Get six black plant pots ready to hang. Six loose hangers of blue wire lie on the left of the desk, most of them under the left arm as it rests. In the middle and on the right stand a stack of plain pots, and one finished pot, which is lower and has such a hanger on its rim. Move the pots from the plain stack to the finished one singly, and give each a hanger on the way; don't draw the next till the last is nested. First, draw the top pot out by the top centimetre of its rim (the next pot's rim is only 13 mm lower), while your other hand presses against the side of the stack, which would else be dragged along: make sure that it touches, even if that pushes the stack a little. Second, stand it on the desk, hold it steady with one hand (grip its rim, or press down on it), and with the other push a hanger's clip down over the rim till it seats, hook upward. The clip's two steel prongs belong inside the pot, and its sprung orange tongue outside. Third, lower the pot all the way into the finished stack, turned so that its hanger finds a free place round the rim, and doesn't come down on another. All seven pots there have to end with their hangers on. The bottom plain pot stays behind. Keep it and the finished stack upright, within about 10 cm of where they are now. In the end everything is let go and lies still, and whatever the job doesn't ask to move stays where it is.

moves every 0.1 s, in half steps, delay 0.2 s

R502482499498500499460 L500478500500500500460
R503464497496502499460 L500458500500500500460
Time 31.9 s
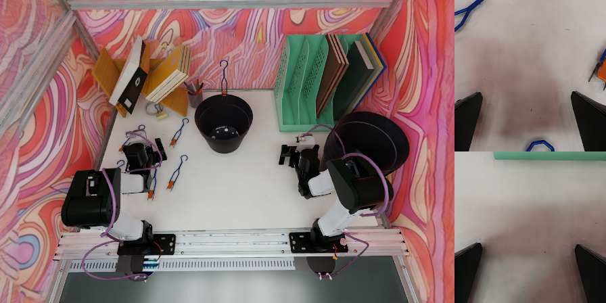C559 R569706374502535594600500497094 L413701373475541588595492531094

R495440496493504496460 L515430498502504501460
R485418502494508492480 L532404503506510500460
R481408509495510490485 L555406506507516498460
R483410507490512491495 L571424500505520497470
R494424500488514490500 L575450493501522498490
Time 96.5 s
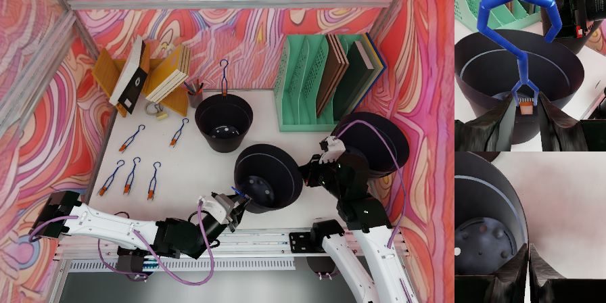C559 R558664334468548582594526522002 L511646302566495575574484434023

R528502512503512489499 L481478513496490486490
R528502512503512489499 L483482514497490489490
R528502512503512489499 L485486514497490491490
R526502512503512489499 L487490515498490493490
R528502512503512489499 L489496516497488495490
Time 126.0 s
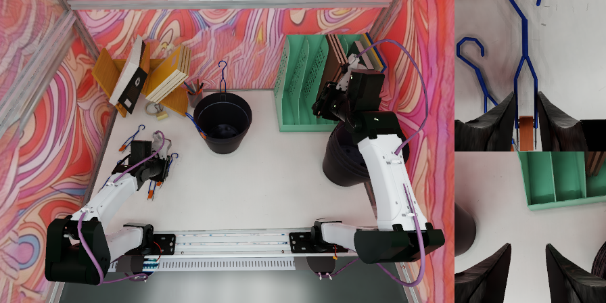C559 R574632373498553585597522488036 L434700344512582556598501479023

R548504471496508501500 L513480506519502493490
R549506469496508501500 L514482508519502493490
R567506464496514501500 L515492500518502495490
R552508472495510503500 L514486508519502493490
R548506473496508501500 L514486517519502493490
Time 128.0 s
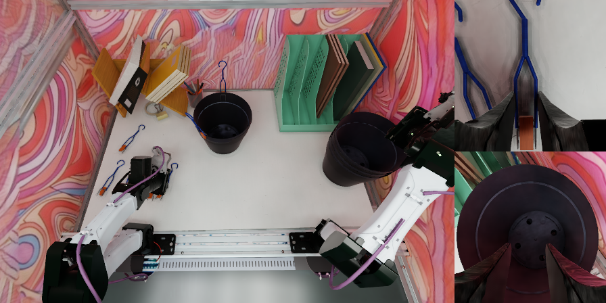C559 R623627342542549576581517444036 L434707336512580558598501479046

R556512487504508499500 L513486525514502494500
R562518487504508499500 L513486525514502494500
R565520484504512499500 L513486525514502494500
R563534483504512501500 L513466525514502494500
R556548494506508502500 L513444525512502493500
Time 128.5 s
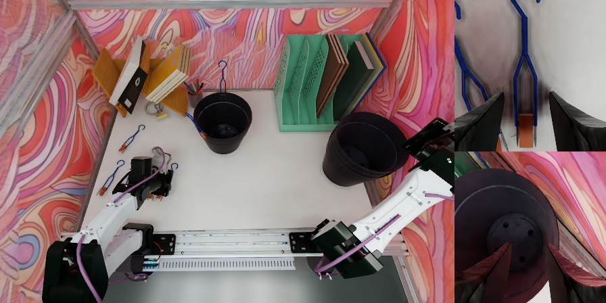C559 R634630333553550569572517432036 L434707336512580559598501479048

R539560503503504503500 L527418523512506493500
R522558511 L541394529516510490500
R509528517505496497500 L540402535519510491500
R509504517507496496500 L553416531518512489500
R514490517507498496500 L567430522514514488500
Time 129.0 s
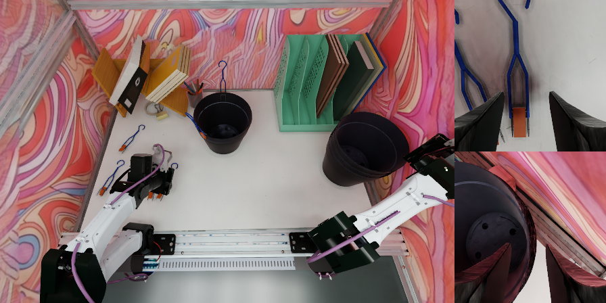C559 R639642330555553565567519428036 L438699337515579560597499476048

R514492517507498498500 L579430523513516485500
R510496516 L586424532518516482500
R510498516 L589428537520514481500
R508500515 L596434535520516481500
R508500515 L576438539520510483500
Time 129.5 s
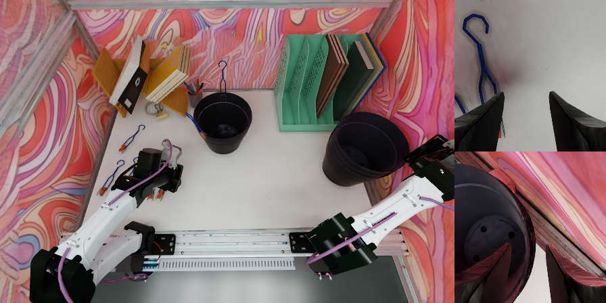C559 R639641331556550566568518429036 L451693335527578557593494464048

R509500513 L581432545525510480460
R509500513 L590428550527510479460
R509500513 L607426548528514475470
R508502515 L593428546528512477500
R508500515 L592426548528510475500
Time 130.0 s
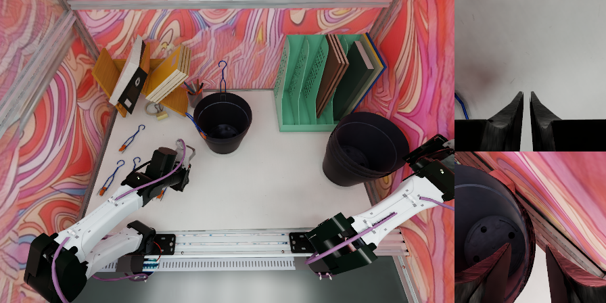C559 R639641331556550566568518429036 L464692334536576554588491454006

R509502513 L598424548528510475500
R509502513 L618424546529514473500
R509502513 L599428544526510474500
R506502514 L599426544527510473500
R506502514 L604422544529510471500
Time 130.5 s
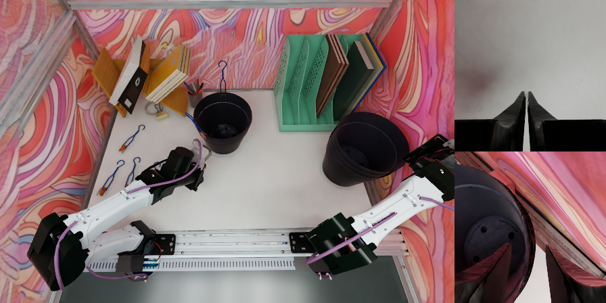C559 R639641331556550566568518429036 L478690334546572552582488444003

R507502512 L622420540530514469500
R509502513 L606422538528512471500
R509502513 L603422539528510471500
R509502513 L608418538528508469500
R509502513 L626418533529512467500
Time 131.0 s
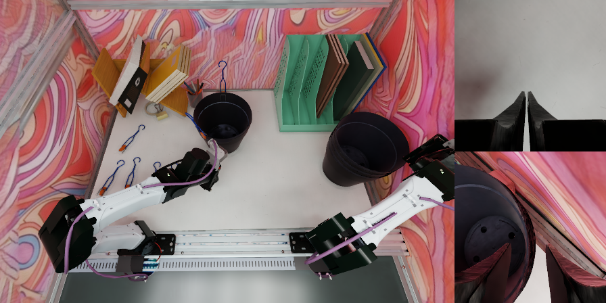C559 R639641331556550566568518429036 L491688335553567551577487437003

R509502513 L607422532526510470500
R507502512 L607420534526510468500
R505504512 L611416533526510468500
R502502509 L629414530529512467500
R498500506 L609418526526510468500
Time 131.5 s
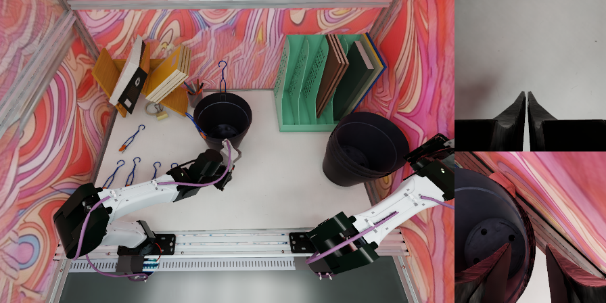C559 R640641332556550566568519429036 L505687335561562550571487431003

R498500506 L609418526526510468500
R498502506 L609416526527510466500
R498502506 L628414526527512464500
R498502506 L608418522526510468500
R498502506 L608418522526510468500
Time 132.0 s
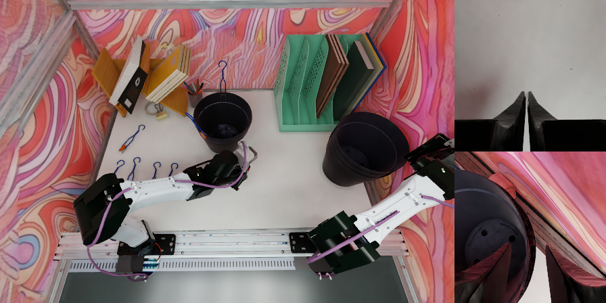C559 R641641332556549567568519429036 L520685335568555548564486425003

R496502505 L610414522527510466500
R497502503 L627412521529514465500
R497502503 L607418519526512468500
R499502504 L606418517528512469500
R499502504 L608414516529512467500
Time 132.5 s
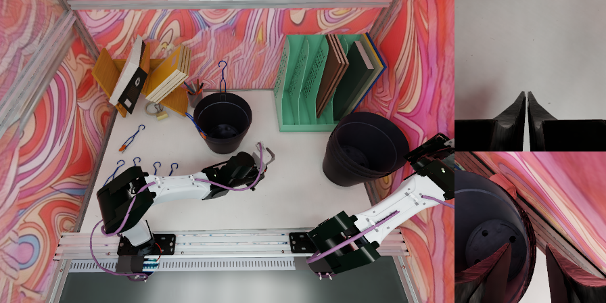C559 R640641332556549567568519429036 L536684335575548546558486420003

L625410514529514465500
L605416512526512468500
L602418514526512468500
L606416515526510468500
L623412516529512467500
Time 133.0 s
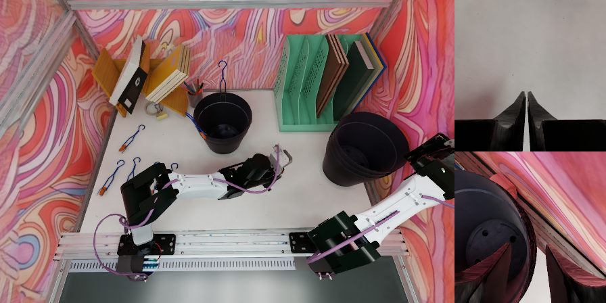C559 R641641332556549567568520429036 L549683334580541544552488415003

L630416512527514466500
L622418511526514468500
L604420514524510470500
L593420517523508471500
L581420514521508473500
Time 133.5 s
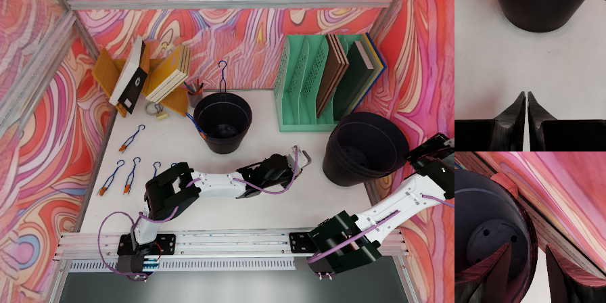C559 R640641333555549567568520430036 L567682336585532542547491412003

L575422514518508474500
L566426511518506476500
L550432507515506479500
L544438505514506481500
L540440506513506483500
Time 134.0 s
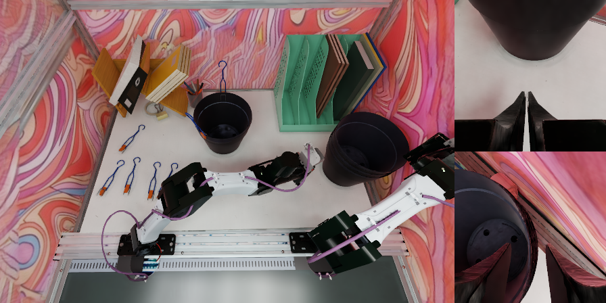C559 R640641333555549567568520430036 L576679338587526542545492411003

L542442506511506483500
L542444506511504484500
L542446506511506484500
L540446506511506484500
L534448504510504486500
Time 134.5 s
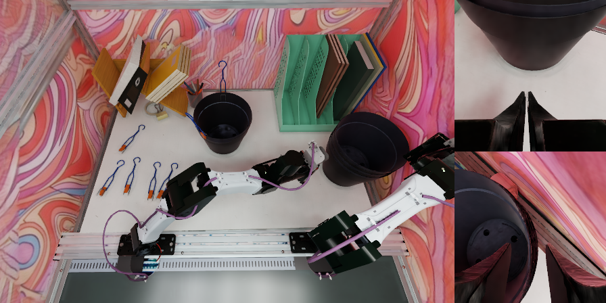C559 R640641333555549567568520430036 L580678340588525542545493411003

L529448502510504486500
L525448501510504486500
L523446499511506484500
L523446499511506484500
L523446499511504484500
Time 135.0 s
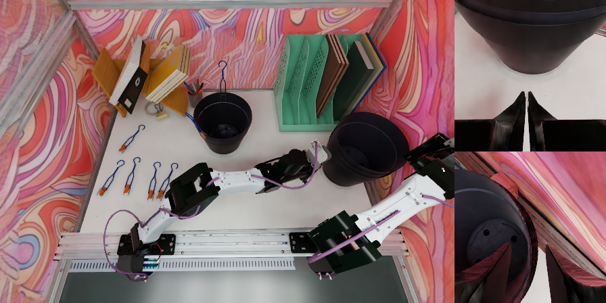C559 R640641333555549567568520430036 L581679340587525542545493411003

L523446501511504484500
L523446501511504484500
L523446501511504484500
L523446501511504484500
L523446501511504484500
L521448500511504484500
L517458499508504488500
L511472499505504491500
L506484500504504493500
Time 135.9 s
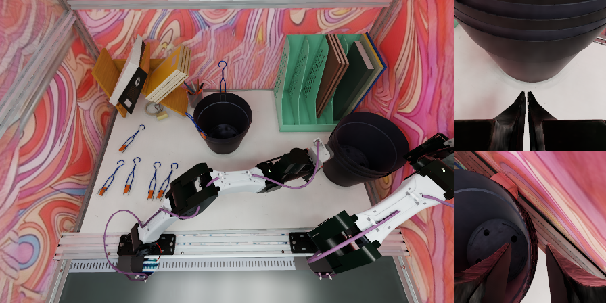C559 R640641333555549567568520430036 L583674340589520542544494410003

L506488500504502495500
L504490499502502494500
L504490501
L504492501
L504492501
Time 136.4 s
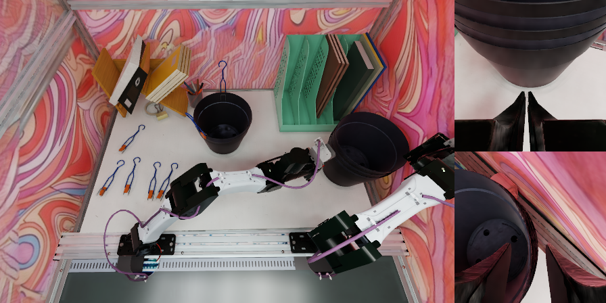C559 R640641333555549567568520430036 L584673340589519541543494410003

L504492501
L504490501
L504492499
L504492501
L504492501
L502494501
L502494501
L502492501
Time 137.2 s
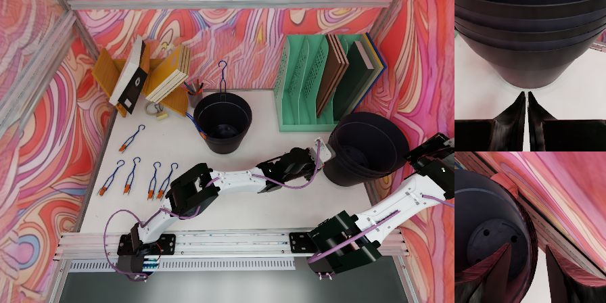C559 R640641333555549567568520430036 L584673340589519541542494410003

L502494501
R499506502 L510492503
R498512506 L515492505
R500518508 L523492507
R502524509 L524496505
R502532507 L522500504
R503532505 L520506502
R503524503 L513510500
R504522499 L511510499
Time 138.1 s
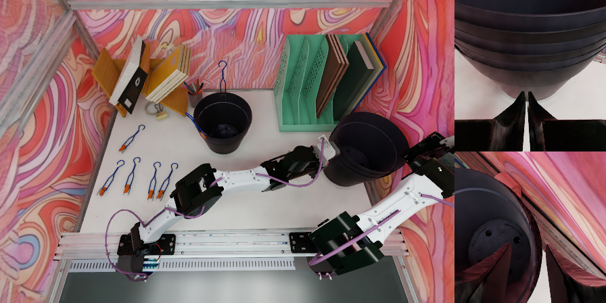C559 R640644335554550568569520431036 L589671342590515541542494410003

R503520497 L510510501
R501522496 L510508501
R501520496498504499492 L510508501
R501518498498502499492 L508510500
R501518496498502499494 L506510500
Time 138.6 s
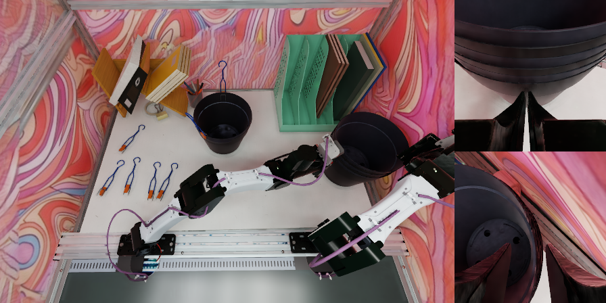C559 R640646336554549568569520431034 L591671342590515541542494409003

R501520496 L507510498
R501520496 L505510497
R501518496 L505510497
R501514496 L502512499
R499514496 L501510498
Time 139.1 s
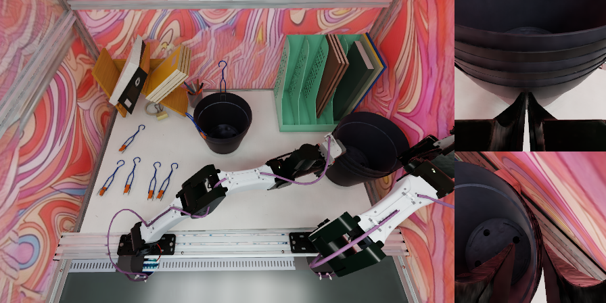C559 R640647336554550568569520431029 L593671343590515541542494409003

R499512496 L501510498
R499512496 L501510498
R499512496 L501510498
R502514494 L501510498
R502514494 L501510498
R502514494 L500508500
R502514494 L500506500
R502514494
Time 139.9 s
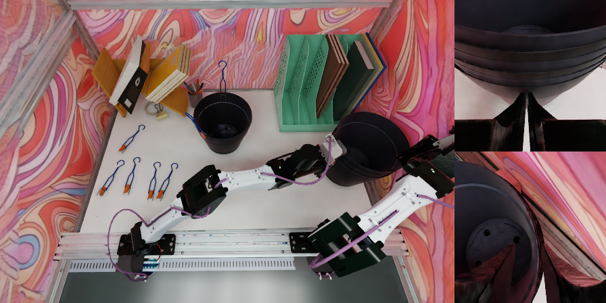C559 R640647336554549568569520431029 L593672342590517540542494409003

R502512494 L498494501
R501506496 L498490501
L499490502
L499490502
L498488501
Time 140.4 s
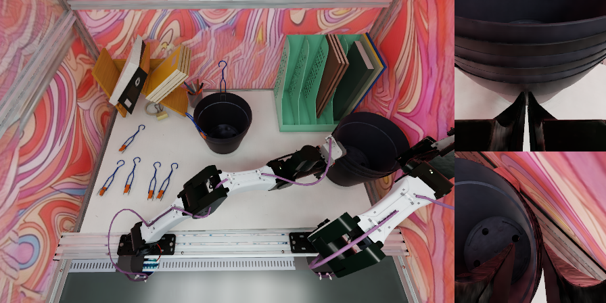C559 R640648336554550568569520430029 L593673342590518540542494409003

L498490501
L498490501
L498490501
L498490501
L498490501
L498490501
L498490501
L498492501
L498492501
L498492501
R500500500500500500472 L501492502
R500500500500500500472 L503492503
R500500500500500500483 L503492503
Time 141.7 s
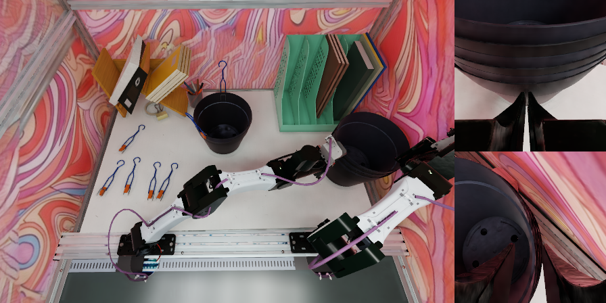C559 R640649335555550567569519430017 L593673342590518540542494409003

L503492503
L503496503
L503496503
L503496503
L503496503
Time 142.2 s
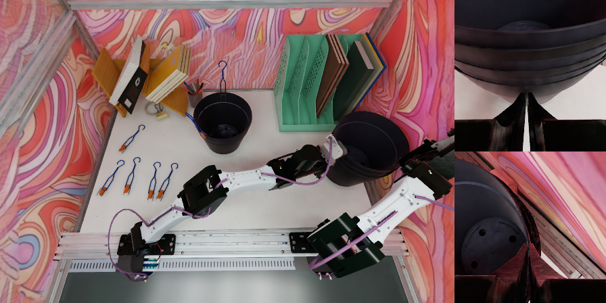C559 R640648335555550567568519430001 L593672342590518540542494409003

L503496503
L503496503
L503496503
L503496503
L501496502
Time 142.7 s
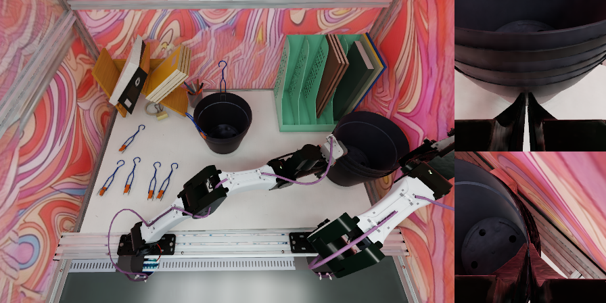C559 R640648335555549567568519430001 L593672342590519540542494409003

L501496502
hold
hold
hold
hold
L501496502
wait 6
L500496500
L498498499
R498492499
R496482499
R494466500 L500498500
R494452500501500502500
R492432500 L502498501
R491418502
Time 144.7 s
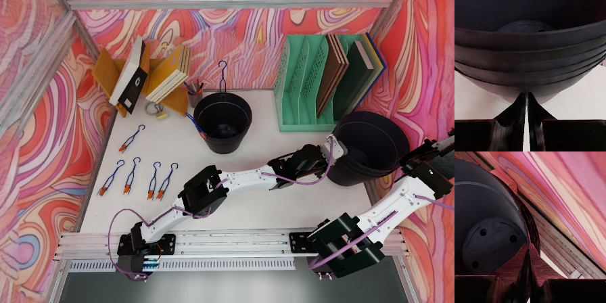C559 R640647335555550567568519429002 L593672342590518540542494409003

R489404501506498500500 L502498501
R486396498509498498500
R490420497509500498500
R491418495509502498500 L500500500
R494414492511504499500 L500500500
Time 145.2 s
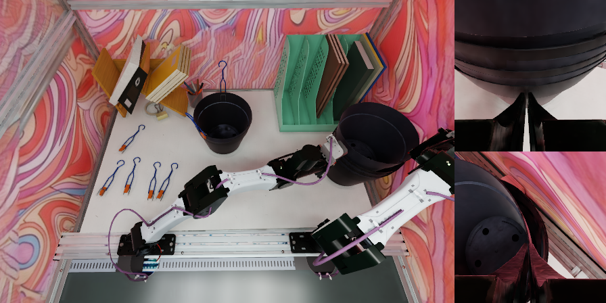C559 R637632335554549569570520431002 L594672342590517540542494409003

R498424493511504499500 L500500500
R497416491513504498500
R499416489514506496500 L500500500
R502412488514508496500
R501408490515508492500
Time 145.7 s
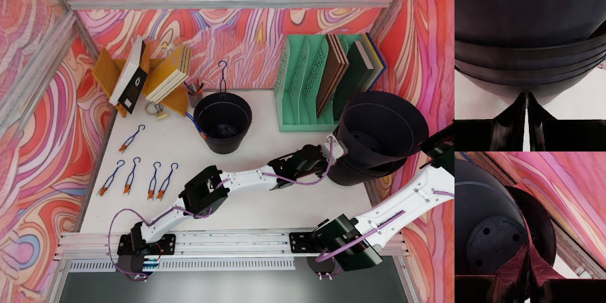C559 R635621334553546571570524433002 L594672343590516540542494409003

R503420490513508491500 L479504492
R507432492511508493500 L458506486
R512450493508508494500 L432508476498500506500
R516464494506508493500 L409494469496498505500
R512464493506508493500 L400454470495496503500
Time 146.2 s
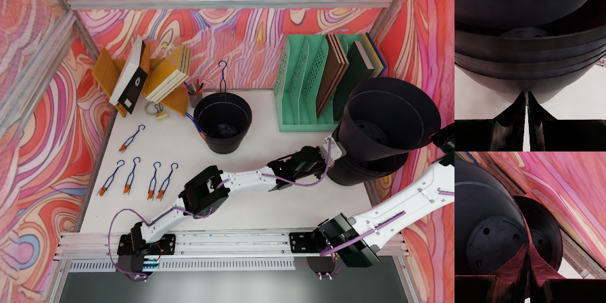C559 R632610333553541574571527435002 L591679341589520540542494409003

R506456493508508494500 L399426476496494501500
R504450493510508495500 L410426481494494500500
R497444495511506493500 L405448482490492505500
R491444495510504495500 L399480482485490514500
R487444496510504495500 L386508485480488523500
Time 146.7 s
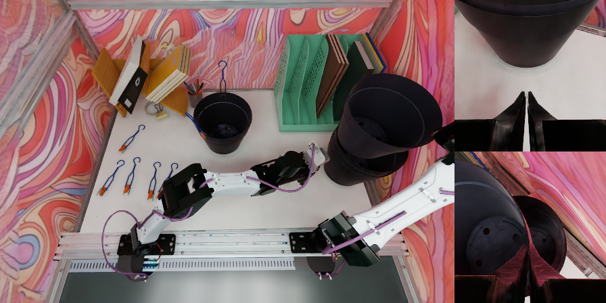C559 R630607332552541575571529436002 L576672336589523540543492410003

R492452498509504497500 L406514493482490524500
R483456501509502497500 L399516495482488526500
R476456503509498497500 L393518495479488527500
R465452506509496497500 L374530489475486534500
R475454505508498494500 L394524491479488529500
